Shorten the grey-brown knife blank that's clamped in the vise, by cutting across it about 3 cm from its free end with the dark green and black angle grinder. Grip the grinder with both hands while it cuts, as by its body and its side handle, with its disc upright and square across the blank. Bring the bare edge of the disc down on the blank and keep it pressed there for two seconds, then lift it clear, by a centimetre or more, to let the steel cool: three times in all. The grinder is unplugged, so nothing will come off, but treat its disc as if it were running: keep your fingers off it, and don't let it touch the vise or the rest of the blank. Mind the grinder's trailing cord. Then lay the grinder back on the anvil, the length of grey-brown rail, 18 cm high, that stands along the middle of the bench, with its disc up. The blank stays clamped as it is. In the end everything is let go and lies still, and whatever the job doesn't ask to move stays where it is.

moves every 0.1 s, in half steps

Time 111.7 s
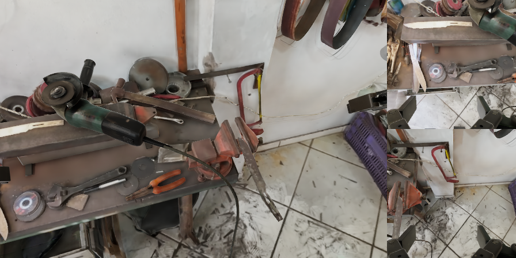C554 R597633365491588547598500520088e611587213 L398638321490590542597500522088e446587179

R478504501495510506500 L500500520497514501500
R453508500490520513500 L500500538496530505500
R422512501484530521500 L501498564493548506500
R399516503477538525500 L499494586492560507500
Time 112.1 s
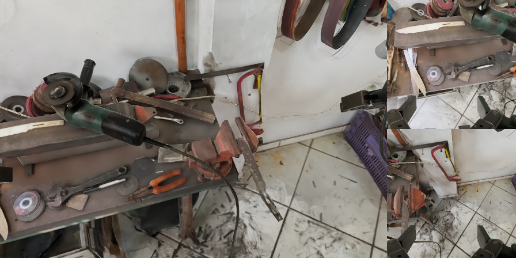C554 R592634365489588545599508510088e610586215 L400638324494590542600503508088e442583182

R383518505474542527500 L495494604491570509500
R375518507470546530500 L490494615490576513500
R370516509469548532500 L488496620489578515495
R367516510469550534500 L484496623490580517495
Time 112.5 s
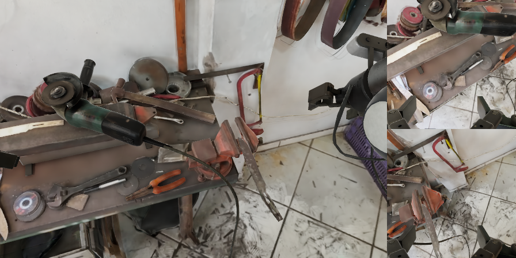C554 R575638365485591538596523484088e607580220 L401638338507592539595506469085e427572195

R367516510469550534500 L484496623492580521494
R367516510469550534500 L485496621495580520500
R366514512469550534500 L487496618495580520500
R366514512470550535500 L489496617498580519500
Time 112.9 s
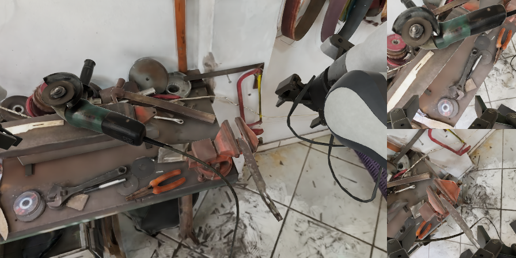C554 R556641365478593529583534456088e603573228 L399639354512593533573514433082e418564214

R364516516470552535500 L495494615499580517500
R363516515470552535500 L497494614499580515500
R363518515470552537500 L497494614499580515495
R363518515471550537500 L497496614501580516495
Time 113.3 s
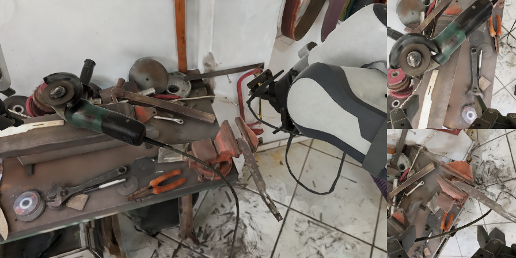C554 R538644366468592523561539431088e600568237 L399639369518594528538520410080e416560234

R363520515472550536500 L496498615504580515493
R363520513472550536500 L496500615506580516500
R363520513470552535500 L496500615506580516500
R363520513470552537500 L496502617508580517500
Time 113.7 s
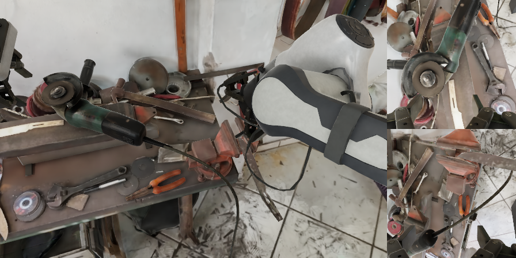C554 R519648367458588521534537413088e596564246 L400640384522594524497525403075e422561254

R363522515470552537500 L496502617508580515500
R362524517471552537500 L496506617511580514500
R362526517471550537500 L494510616512580512495
R363528515470550537500 L495514615513580510495
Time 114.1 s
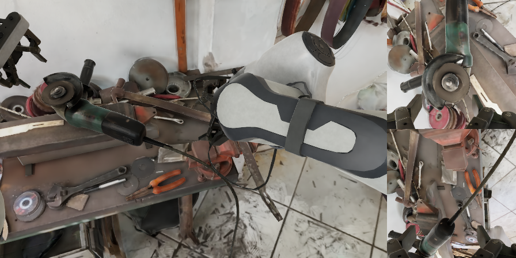C554 R501652368449583523503528404088e592561257 L400641399526595520457530415073e428567275

R364530516470550537500 L497518614512580508494
R365532518469550538500 L500520613513580506500
R373532520472548536500 L502524603513574506500
R382534520473544534500 L506524596514572502500e332598571
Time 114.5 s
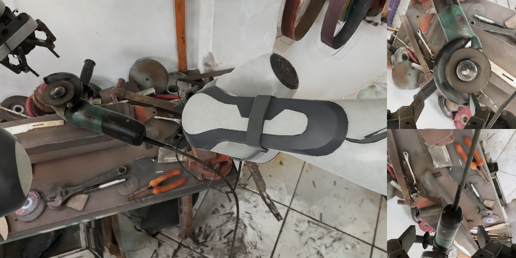C554 R484657370442577526475514404088e588560272 L402647412528595514431531434069e424577290

R399536521475538530500 L503518579515570501500e319600552
R413536521478534527500 L502512572519570498500e311612544
R439524518484522519500 L494494564520558496500e336600533
R458510514490514513500 L485476559523546493500e362586526
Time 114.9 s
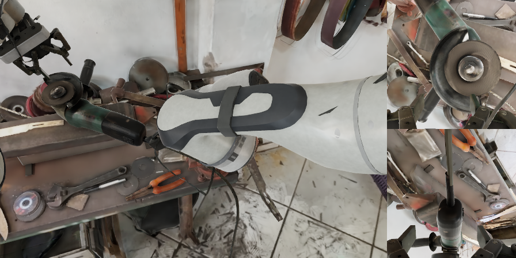C554 R474663372438573528461502408088e584561285 L406656416528596506418527450069e411585295

R474498508494508508500 L474458554524534491500e386572517
R483490503497506505500 L466448544520522490500e413556510
R487488500498504504500 L468452529515512492500
R487488499 L478472518509506495500
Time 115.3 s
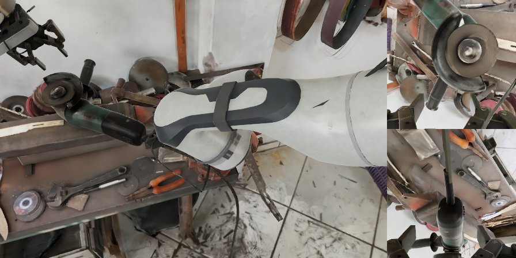C554 R473663373437572528459500409088e583562288 L403651421532594511414534461069e400591296

R490492498 L497492512504504497500
R494496499 L506498507
R498498499 L506498505
L502496505
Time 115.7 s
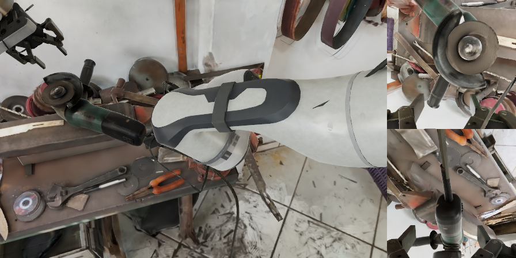C554 R471662373437572529458499409088e583562288 L402651422533594512414535462069e399592296

L499496502
L499496502
hold
hold
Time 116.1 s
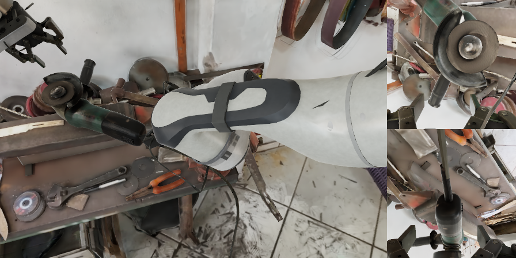C554 R471662373437572529458499409088e583562288 L402650423533594512414535463069e398593297

hold
hold
hold
hold
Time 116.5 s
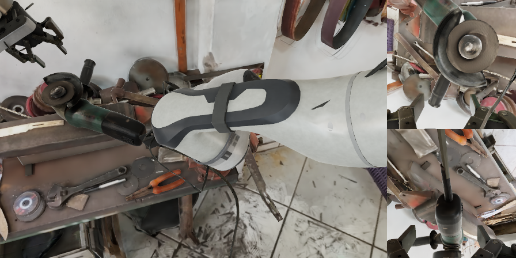C554 R471662373437572529458499409088e583562288 L402650423534593512414535463069e398593297

hold
R483522508
R465542512
R449562520
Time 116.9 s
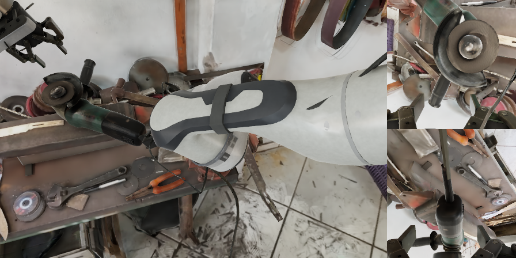C554 R471663373437572529458501409088e582562289 L402650423534593511414535463069e398593297

R435572525
R434572527
R451554525
R460542523
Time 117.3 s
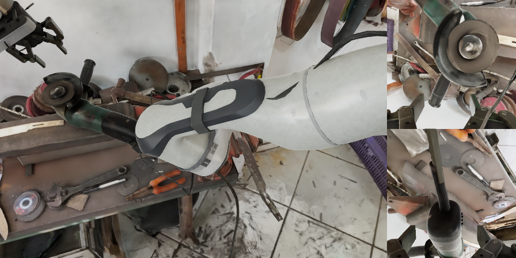C554 R463673376437572529458500409088e577568304 L402650423534593511414535463069e398593297

R467532522
R472524518
R475522515
R479522512
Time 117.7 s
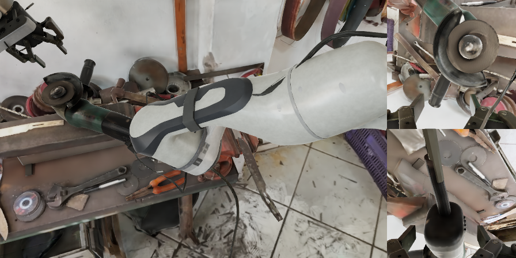C554 R459676378437572528458499409088e575571308 L402650423534593511414535463069e398593297

R481520511
R481520511
R483520512
R483522512
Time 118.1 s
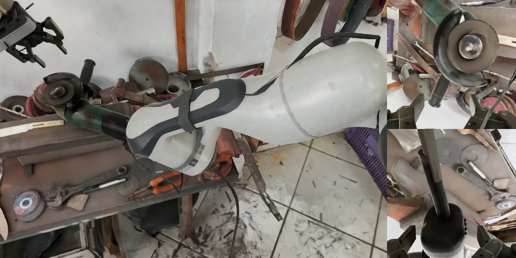C554 R457678379437572528458499409088e573573311 L402650423534593511414535463069e398593297

R486518511
R489514508
R494510508
R495506506
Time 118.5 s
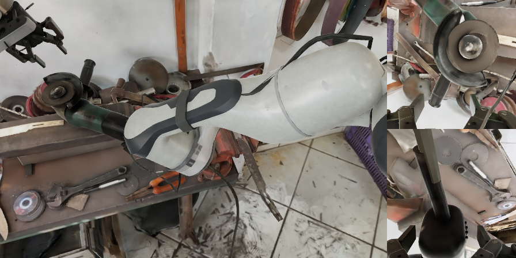C554 R456680379437572528458499409088e572574312 L402650423534593511414535463069e398593297

R497506505
R498506504
R498504504
R499504502
